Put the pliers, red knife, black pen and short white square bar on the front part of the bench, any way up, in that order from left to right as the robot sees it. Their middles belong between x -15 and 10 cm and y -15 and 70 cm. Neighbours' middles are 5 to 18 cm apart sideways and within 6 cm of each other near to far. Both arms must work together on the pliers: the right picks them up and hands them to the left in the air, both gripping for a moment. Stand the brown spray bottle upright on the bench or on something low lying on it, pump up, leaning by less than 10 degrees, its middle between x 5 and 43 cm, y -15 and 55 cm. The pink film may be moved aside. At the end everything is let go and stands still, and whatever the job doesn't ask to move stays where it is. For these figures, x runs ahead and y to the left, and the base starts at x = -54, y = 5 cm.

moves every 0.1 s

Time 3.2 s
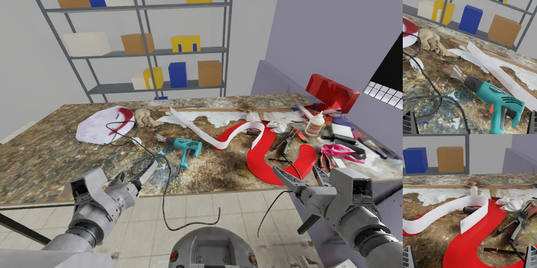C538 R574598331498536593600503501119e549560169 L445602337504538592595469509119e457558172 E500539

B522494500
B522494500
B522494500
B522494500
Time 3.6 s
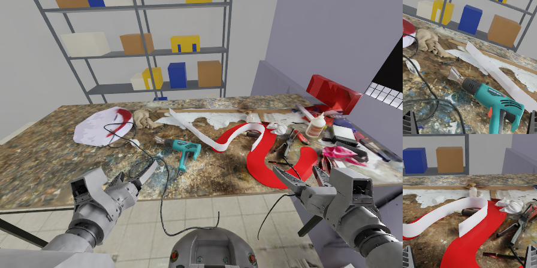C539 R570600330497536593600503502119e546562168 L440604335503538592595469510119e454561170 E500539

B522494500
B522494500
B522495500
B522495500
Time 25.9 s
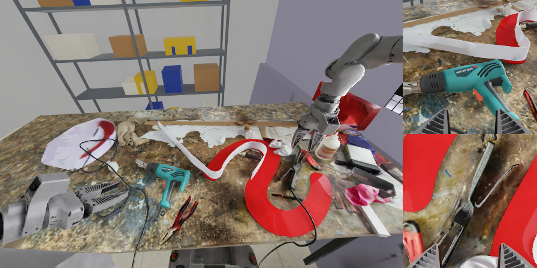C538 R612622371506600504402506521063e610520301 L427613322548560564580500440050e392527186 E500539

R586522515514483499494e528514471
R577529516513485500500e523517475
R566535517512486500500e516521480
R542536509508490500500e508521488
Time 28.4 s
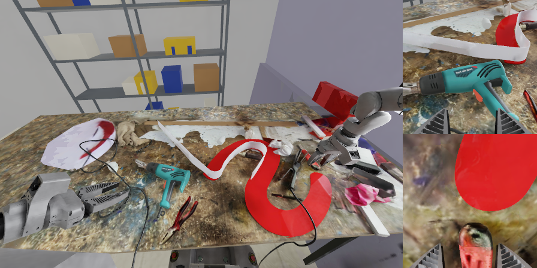C538 R643653373507598521400506504057e616537292 L427613322548560564580500440050e392527186 E500539

R496503502
R496500502500500501460
R496499502500501501460
R497499501500501501464
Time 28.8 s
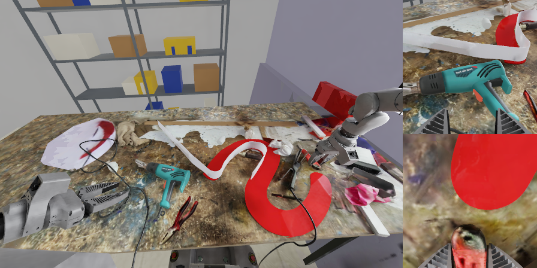C538 R642654374506598521400505504036e615537293 L427613322548560564580500440050e392527186 E500539

R499500499500500500465
R500500499500500500465
R500499500500500500465
R501492498
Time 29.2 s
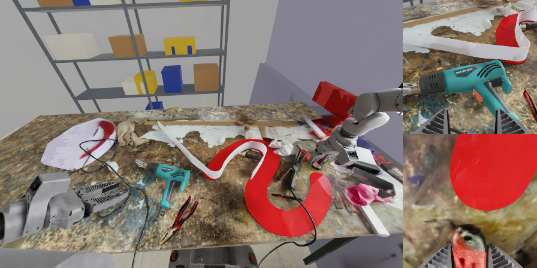C538 R642654373506598521400505504036e616537292 L427613322548560564580500440050e392527186 E500539

R502485497
R504476497
R505472496
R504475498
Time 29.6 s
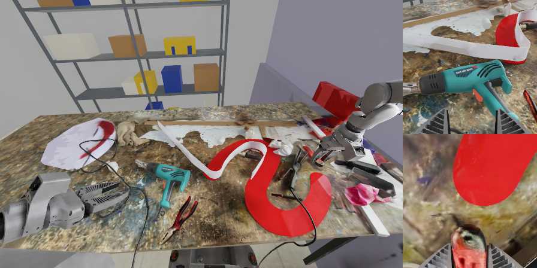C538 R642646372505598521400504505036e618532290 L427613322548560564580500440050e392527186 E500539

R503480500
R503489500
R503496499
R503500499
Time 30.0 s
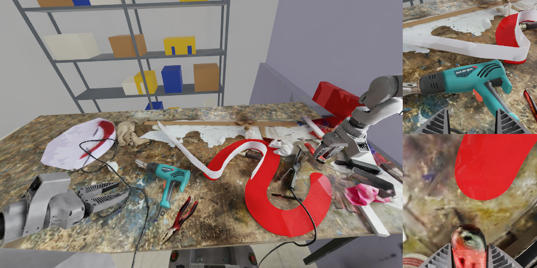C538 R642642372505598521400504505036e619530289 L427613322548560564580500440050e392527186 E500539

R503500499
R503500499
R502500498
hold
hold
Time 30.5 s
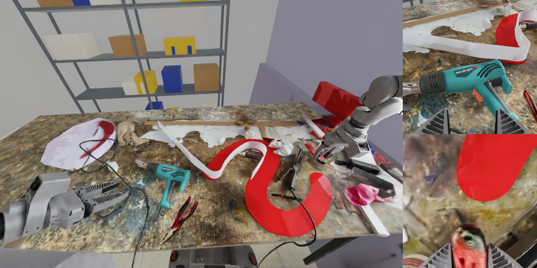C538 R642642372506598521400505504036e619530289 L427613322548560564580500440050e392527186 E500539

hold
R500491499
R499482499
R488471494501501500490
R477465489501502500490
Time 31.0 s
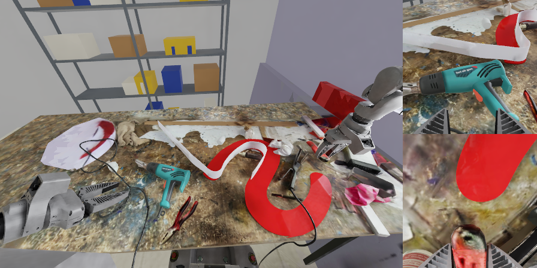C538 R640634369507598521400506505036e622526285 L427613322548560564580500440050e392527186 E500539

R456474480501503502490
R444487473501504501490
R439496467500504501490
R438496470501504501490
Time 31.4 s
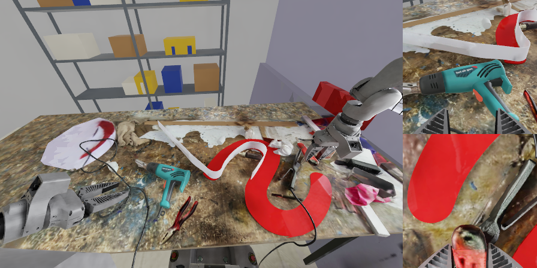C538 R617630358508598520401506511036e627525274 L427613322548560564580500440050e392527186 E500539

R438498470501505501490
R437497471501505501490
R437497471501505501490
R436498470501505501490
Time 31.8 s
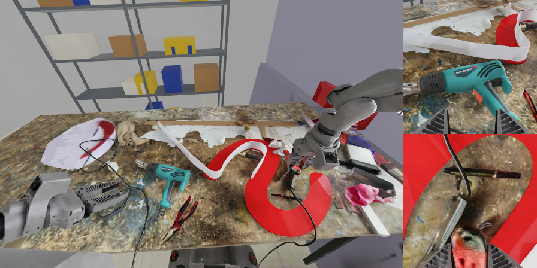C538 R591629346509598520402506517036e629526269 L427613322548560564580500440050e392527186 E500539

R436499469501505501490
R436500467500505501490
R436501465500504500490
R436501464500504500490
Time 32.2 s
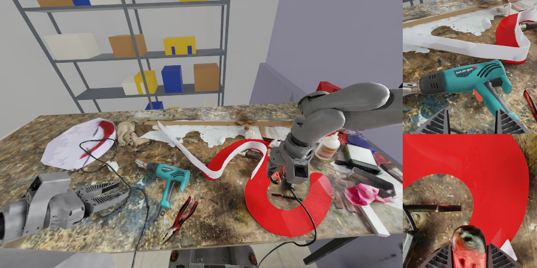C538 R566628335511597521403506524036e626526275 L427613322548560564580500440050e392527186 E500539

R435502463499504501490
R435502464499504501490
R436502463499504500490
R436503461499504500490
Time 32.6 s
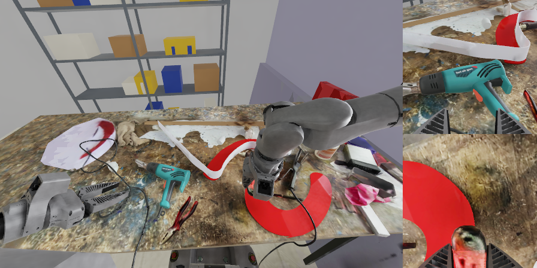C538 R539628323511597521405505530036e614526295 L427613322548560564580500440050e392527186 E500539

R435503460498504500490
R435504458498504500490e418499556
R436502461499504500490e408499545
R435500466501503500490
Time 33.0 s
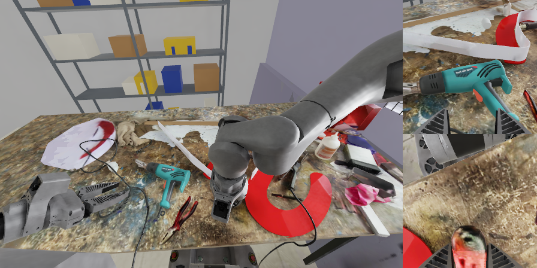C538 R513628310513597518407505537036e584527316 L427613322548560564580500440050e392527186 E500539

R435502465500503500490
R437505461499504500490
R447521467499504500490
R456537471
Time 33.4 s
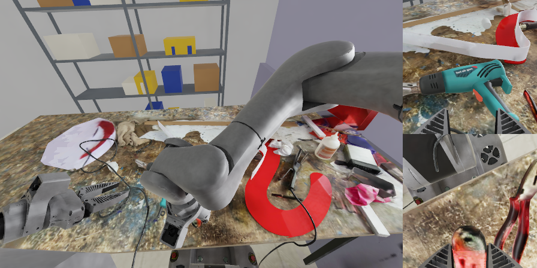C538 R490633299514597518409505541036e553533319 L427613322548560564580500440050e392527186 E500539

R476544481e464522488
R490544491e481516492
R498533498
R498524497
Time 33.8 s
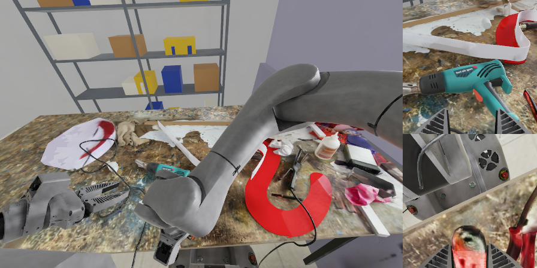C538 R486649296514597518409505542036e545540316 L427613322548560564580500440050e392527186 E500539

R499518496
R498515497e494504497
R498509497e494500498
R499502499
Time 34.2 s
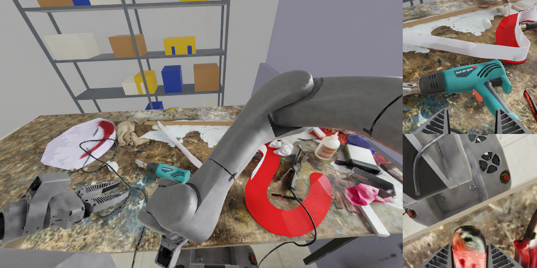C538 R485653295513598517409505542036e544542316 L427613322548560564580500440050e392527186 E500539

R500500500500501500516
R501500500500501500516
R500500500500501500515
R500500500500501500505
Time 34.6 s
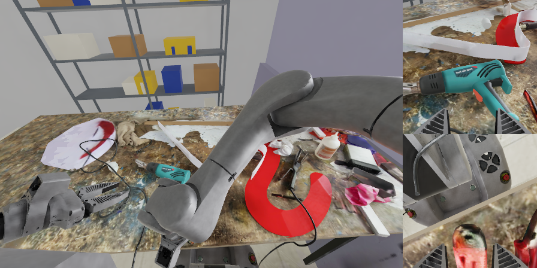C538 R485653295514598517409505542049e544542316 L427613322548560564580500440050e392527186 E500539

hold
hold
hold
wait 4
R500490500
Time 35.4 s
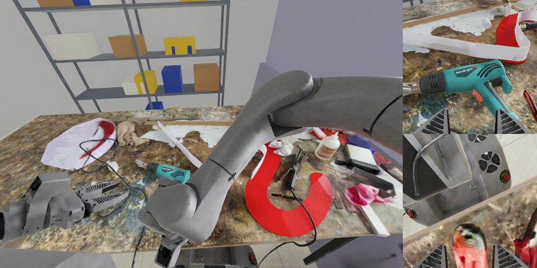C538 R485653295513598517410505542050e544541316 L427613322548560564580500440050e392527186 E500539

R500480500
R503464502
R504451503
R523450512501507500500e516458511
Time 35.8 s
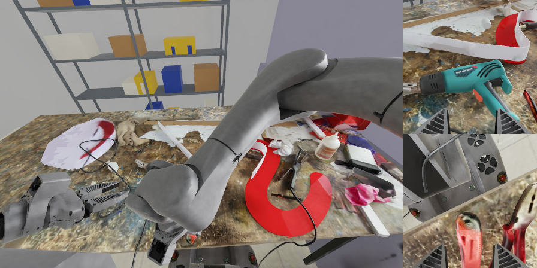C538 R486638294513598515410505544050e547533318 L427613322548560564580500440050e392527186 E500539

R542455520500515500500e535460513
R556473529499521501500
R566490531498525502500
R571499528497527503495
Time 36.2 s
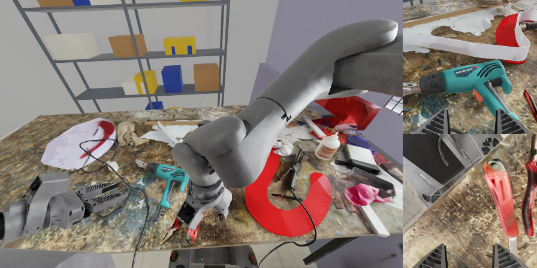C538 R507628303515598509427505568049e569526319 L427613322548560564580500440050e392527186 E500539

R572501526497527503495
R573501525497527503495e585494475
R572501525498527503500e581489464
R568498529499527504500
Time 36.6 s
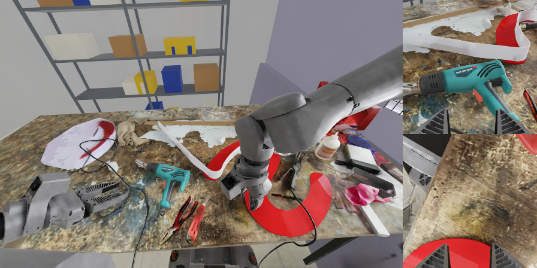C538 R535629312513599500457506590044e601525307 L427613322548560564580500440050e392527186 E500539

R568498527499527504500
R567497529499527505495
R567496530500527505495
R566497531501526505500
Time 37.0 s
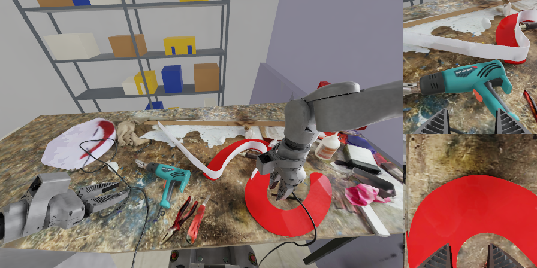C538 R562630322506600494493507600039e623524284 L427613322548560564580500440050e392527186 E500539

R565499530501526505500
R549512524502520504500
R535525518502515502500
R517528506500507501500
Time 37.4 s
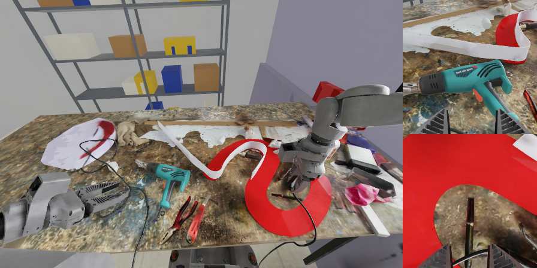C538 R580635332501600495519504598039e628527271 L427613322548560564580500440050e392527186 E500539

R504524500
R497513498
R497505498
R498500500
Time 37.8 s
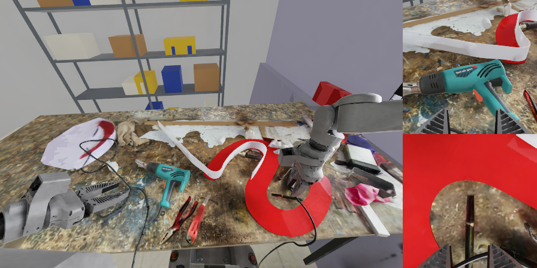C538 R581640331501600495520505598039e628529271 L427613322548560564580500440050e392527186 E500539

R498500500
R498500500
hold
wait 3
R494506502500502501500
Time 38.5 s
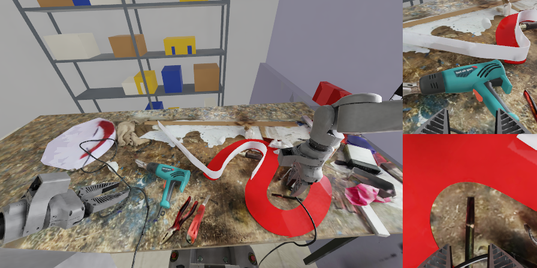C538 R580640332500600495520505598039e628529271 L427613322548560564580500440050e392527186 E500539

R489513503499504501500
R494519500499503500500
R500521498
R501521498
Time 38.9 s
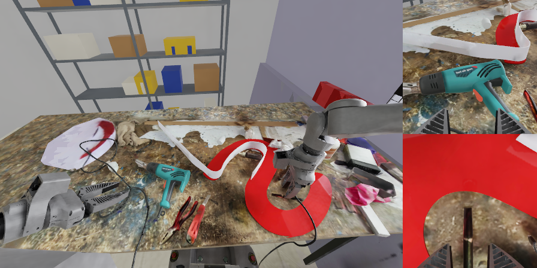C538 R577647333499600495523505597039e626531275 L427613322548560564580500440050e392527186 E500539

R499520499
R499518498
R500517498
R500510499
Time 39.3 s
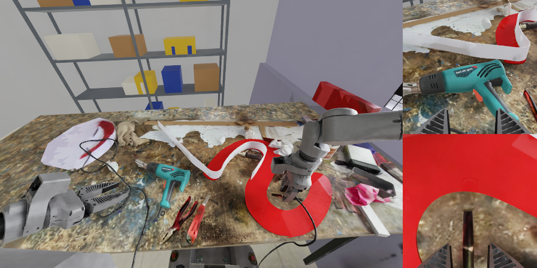C538 R577653333499600495523505597039e625534276 L427613322548560564580500440050e392527186 E500539

R499504499
R499500500500501500462
R500500500500501500462
R501500500500500500483
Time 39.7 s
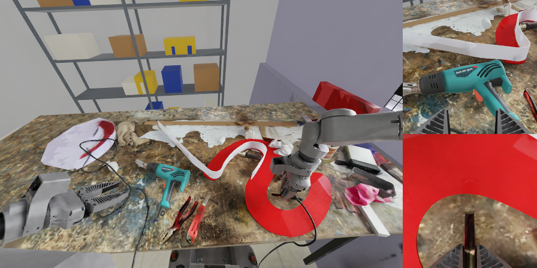C538 R577654333498600495523506597011e625534277 L427613322548560564580500440050e392527186 E500539

R502501500500500500490
R502501500500500500490
R501500500500500500490
R492498501
R483497503
R475495504
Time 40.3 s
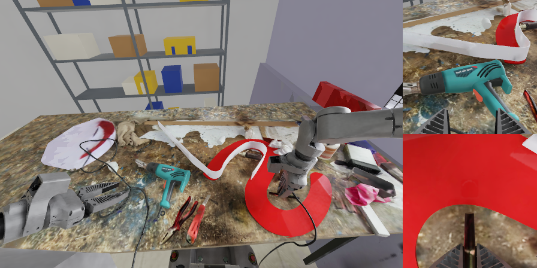C538 R574653334498600495524505597011e624534279 L427613322548560564580500440050e392527186 E500539

R473495503
R478485501
R485475500
R493473502
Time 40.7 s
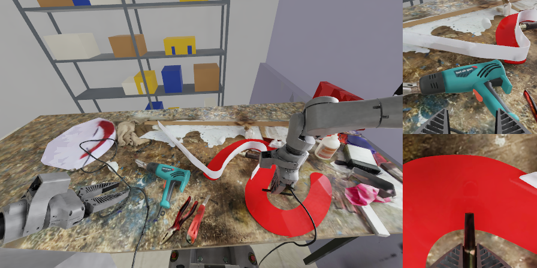C538 R565646335498600494523506597011e621533285 L427613322548560564580500440050e392527186 E500539

R498476502
R499485501
R500494501e499493503
R500498500
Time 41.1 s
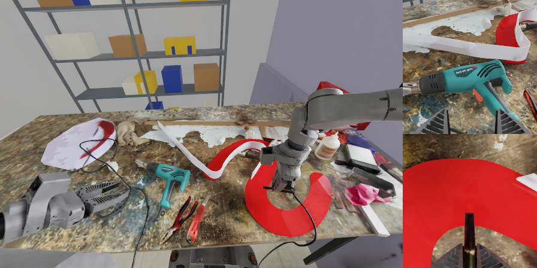C538 R565642334499600494523506597011e622530285 L427613322548560564580500440050e392527186 E500539

R498497504
R498498502
R498498501
R499499501
hold
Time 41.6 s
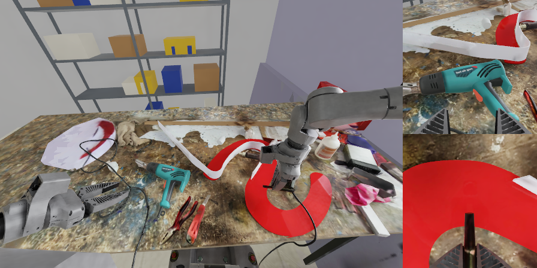C538 R565642335499600494523506597011e622529285 L427613322548560564580500440050e392527186 E500539

hold
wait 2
R500490499
R499481499500499499490
R490472495500492498490
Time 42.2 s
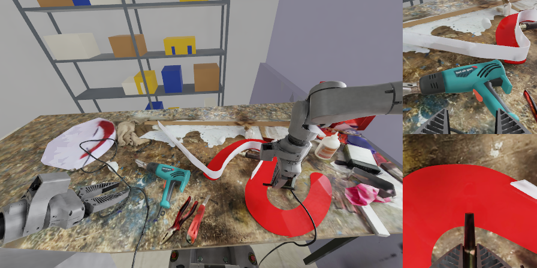C538 R564637334499600494521506598011e621527286 L427613322548560564580500440050e392527186 E500539

R481468491500485498490
R471476491501477499490
R462486489501472500490
R458494486501470500490
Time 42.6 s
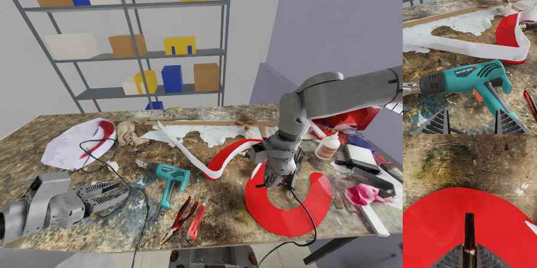C538 R552629329502600495489506599011e618520291 L427613322548560564580500440050e392527186 E500539

R458497485501470500490
R458499483500470500490
R458499484500469500490
R459499483500469500490
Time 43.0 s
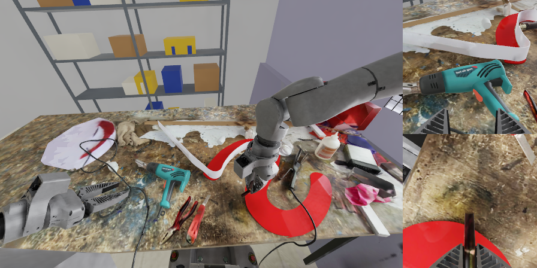C538 R538629323503600496453505588011e612516299 L427613322548560564580500440050e392527186 E500539

R459499483500469499490
R459500483500470499490
R458499485500470500490e468499521
R459502484500469500490e467501519
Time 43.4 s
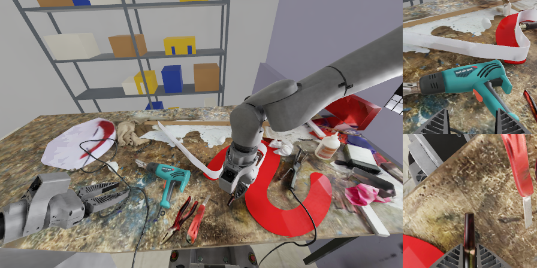C538 R521628317505600498418505557011e598513309 L427613322548560564580500440050e392527186 E500539

R460506481499470499490
R462519482500472499490
R464533484500474500490
R479543488499485500490
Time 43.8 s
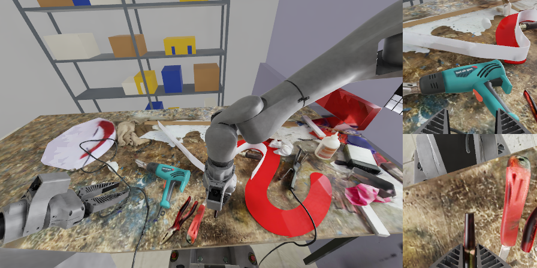C538 R508637312505600500403505524011e585516316 L427613322548560564580500440050e392527186 E500539

R493546493499494500490
R499537496
R498527497
R498519498
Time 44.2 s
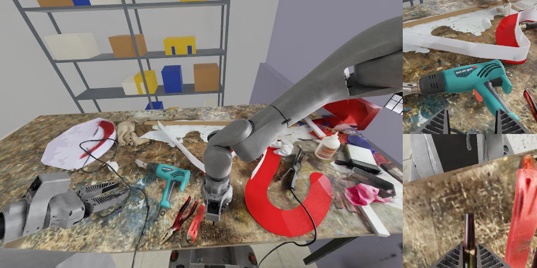C538 R507650311506600500402505521011e581524318 L427613322548560564580500440050e392527186 E500539

R499517498
R499510499
R499504500
R499501501501500500516
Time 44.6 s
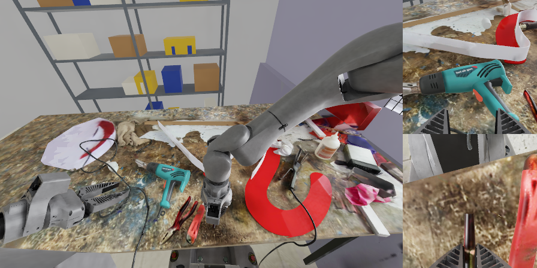C538 R507653311506600500402506521012e580526318 L427613322548560564580500440050e392527186 E500539

R499501501501500500516
R500501501500500500514
hold
hold
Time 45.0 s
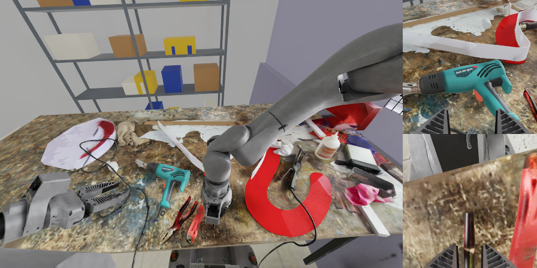C538 R507653311506600500402506521025e580526318 L427613322548560564580500440050e392527186 E500539

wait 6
R499490500
R499480500
R501463500
R502451500
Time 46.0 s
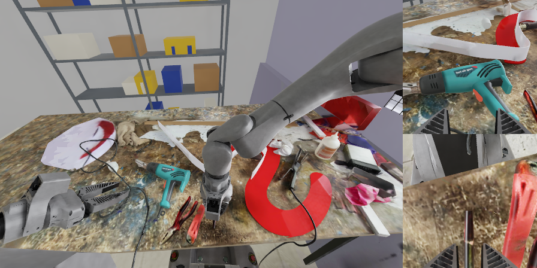C538 R507643310506600499402506521025e583521317 L427613322548560564580500440050e392527186 E500539

R521449503
R542452505499500501500
R560471507498501501507
R568488509498501501507
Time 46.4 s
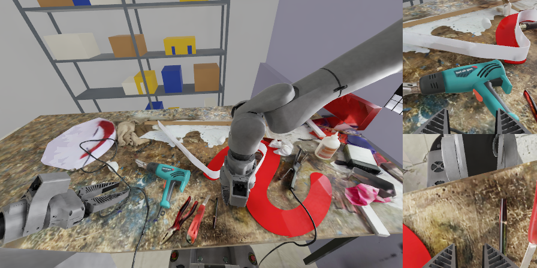C538 R526630311505600497402506520029e601510307 L427613322548560564580500440050e392527186 E500539

R570494508498501501507
R569494508497501501505
R568494508498501502506
R569495511498501502505e541513441
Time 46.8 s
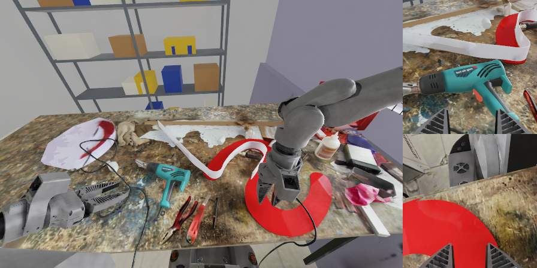C538 R556629312505600492402506519035e621510285 L427613322548560564580500440050e392527186 E500539

R569495511498502502506
R570497509498502501505
R569496509498501501506
R570496509498501502505
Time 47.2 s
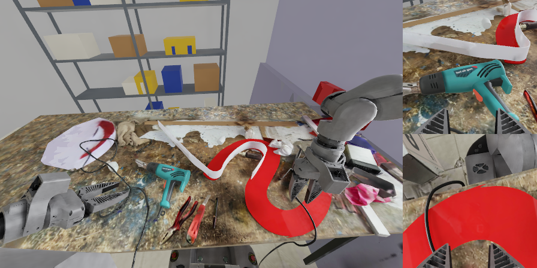C538 R586629313504599488402506520041e629517267 L427613322548560564580500440050e392527186 E500539

R571497509498501501506
R570498508498501501505e502501490
R570498506498501501506e500498500
R571496508498501501505
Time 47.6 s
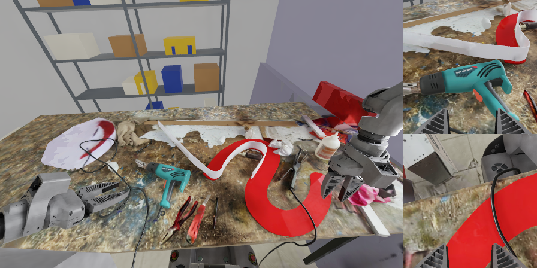C538 R615628315503599486402506520047e630519264 L427613322548560564580500440050e392527186 E500539

R571497507497500501506
R571501500495500501505
R568506494494501501506
R573502502496501501505
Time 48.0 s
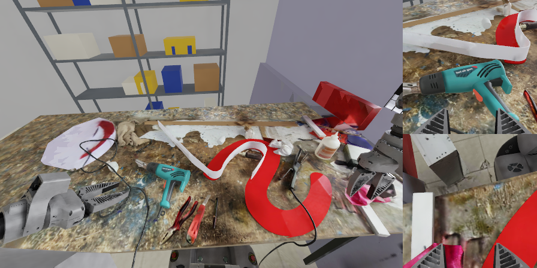C538 R640629316502598483402505520053e628518271 L427613322548560564580500440050e392527186 E500539

R567512500497501500505e488501530
R560524494497501501500e488510527
R542527494e492512519
R522526494e495512510
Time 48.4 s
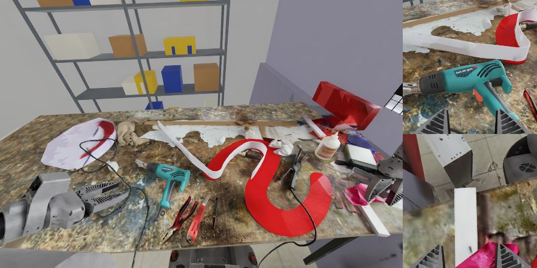C538 R657636313501598480402505521056e626520278 L427613322548560564580500440050e392527186 E500539

R505515498
R498505501
R498501503
R498501503
